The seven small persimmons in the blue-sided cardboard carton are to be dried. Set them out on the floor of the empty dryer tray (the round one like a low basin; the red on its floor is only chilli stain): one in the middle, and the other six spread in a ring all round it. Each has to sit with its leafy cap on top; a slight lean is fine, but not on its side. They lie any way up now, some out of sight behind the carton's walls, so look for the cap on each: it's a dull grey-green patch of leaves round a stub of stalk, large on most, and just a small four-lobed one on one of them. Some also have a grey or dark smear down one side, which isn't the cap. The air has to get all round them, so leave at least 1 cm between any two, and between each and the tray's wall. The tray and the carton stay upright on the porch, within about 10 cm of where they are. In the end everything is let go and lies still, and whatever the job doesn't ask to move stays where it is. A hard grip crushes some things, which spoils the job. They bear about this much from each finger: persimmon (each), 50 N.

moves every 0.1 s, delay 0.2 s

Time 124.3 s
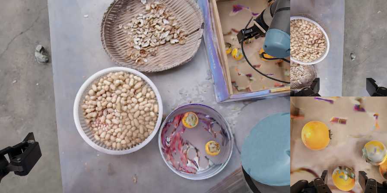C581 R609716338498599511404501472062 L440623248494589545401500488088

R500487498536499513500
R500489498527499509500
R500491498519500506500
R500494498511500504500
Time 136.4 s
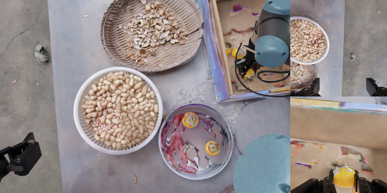C581 R607716301515591461404504472037 L440623248494589545401500488088

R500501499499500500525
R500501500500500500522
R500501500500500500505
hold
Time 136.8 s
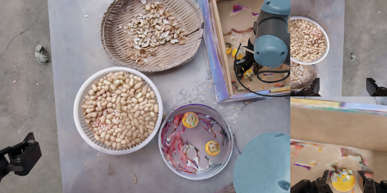C581 R607716301515590460404504471062 L440623248494589545401500488088

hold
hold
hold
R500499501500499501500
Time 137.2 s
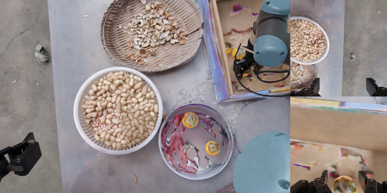C581 R607716301515591460404504471062 L440623248494589545401500488088

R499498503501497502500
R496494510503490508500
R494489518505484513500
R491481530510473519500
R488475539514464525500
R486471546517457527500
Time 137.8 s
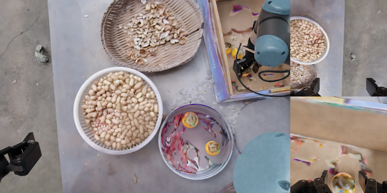C581 R606715304512592464407497462062 L440623248494589545401500488088

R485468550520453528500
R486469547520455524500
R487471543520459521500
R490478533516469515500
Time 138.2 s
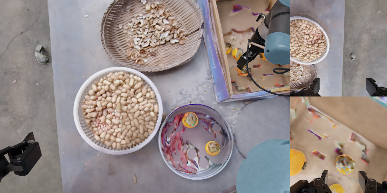C581 R602709315500598480429485431062 L440623248494589545401500488088

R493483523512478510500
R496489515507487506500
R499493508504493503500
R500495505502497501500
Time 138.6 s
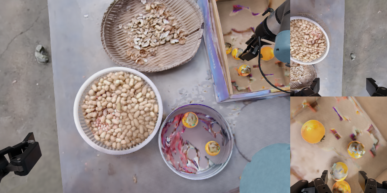C581 R600705322491599491450488414062 L440623248494589545401500488088

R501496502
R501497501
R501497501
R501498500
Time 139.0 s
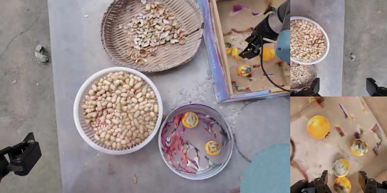C581 R600704323490599492453488413062 L440623248494589545401500488088

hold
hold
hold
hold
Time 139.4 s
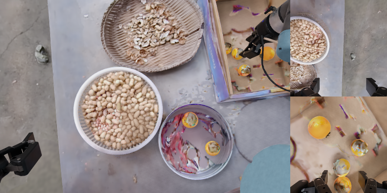C581 R600703323491599493453489413062 L440623248494589545401500488088

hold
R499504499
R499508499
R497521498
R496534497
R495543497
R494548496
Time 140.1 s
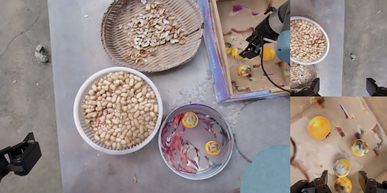C581 R600705323491599493452489413062 L440623248494589545401500488088

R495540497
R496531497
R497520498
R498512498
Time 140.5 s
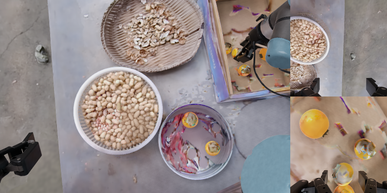C581 R599715322491599493452489413062 L440623248494589545401500488088

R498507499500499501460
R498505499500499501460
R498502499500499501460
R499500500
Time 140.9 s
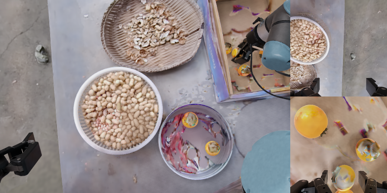C581 R599718322491599493452489413062 L440623248494589545401500488088

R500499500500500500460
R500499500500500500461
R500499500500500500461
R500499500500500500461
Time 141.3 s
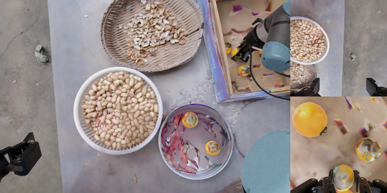C581 R598718322490599493453489412039 L440623248494589545401500488088

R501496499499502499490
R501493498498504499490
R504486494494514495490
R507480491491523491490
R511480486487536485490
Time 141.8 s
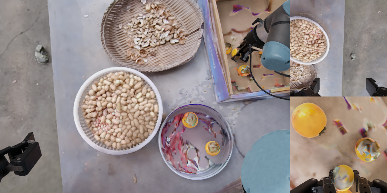C581 R598718321490599491451488414039 L440623248494589545401500488088

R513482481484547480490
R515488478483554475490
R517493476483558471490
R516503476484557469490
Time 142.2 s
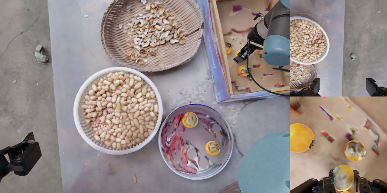C581 R601714318499598482425487435039 L440623248494589545401500488088

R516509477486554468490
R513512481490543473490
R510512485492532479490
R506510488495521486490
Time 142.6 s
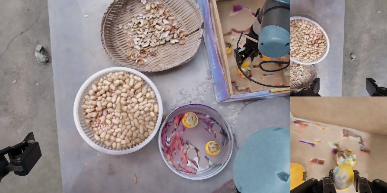C581 R605714312511594467403503477039 L440623248494589545401500488088

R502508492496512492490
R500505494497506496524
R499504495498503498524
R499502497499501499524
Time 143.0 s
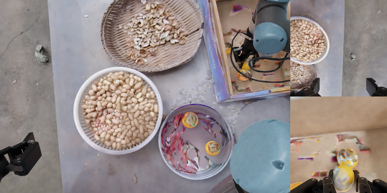C581 R606716310515591461401514494038 L440623248494589545401500488088

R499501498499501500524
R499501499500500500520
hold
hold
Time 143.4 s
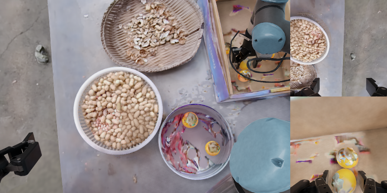C581 R606717310516590460401515494062 L440623248494589545401500488088

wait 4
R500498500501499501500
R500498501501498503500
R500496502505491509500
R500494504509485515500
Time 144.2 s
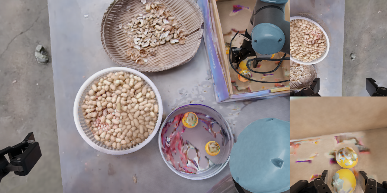C581 R606717310516591461401514494062 L440623248494589545401500488088

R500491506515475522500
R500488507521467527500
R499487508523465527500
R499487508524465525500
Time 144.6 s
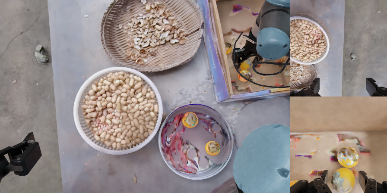C581 R606715311507595470402501480062 L440623248494589545401500488088

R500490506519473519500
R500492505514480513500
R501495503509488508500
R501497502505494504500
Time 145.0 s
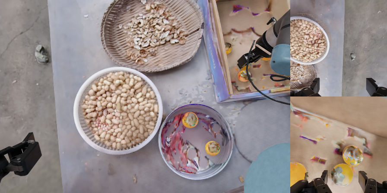C581 R605712312493599489412489454062 L440623248494589545401500488088

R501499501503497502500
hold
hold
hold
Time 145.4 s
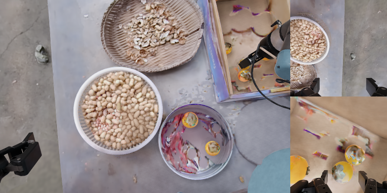C581 R605712313491599493415488448062 L440623248494589545401500488088

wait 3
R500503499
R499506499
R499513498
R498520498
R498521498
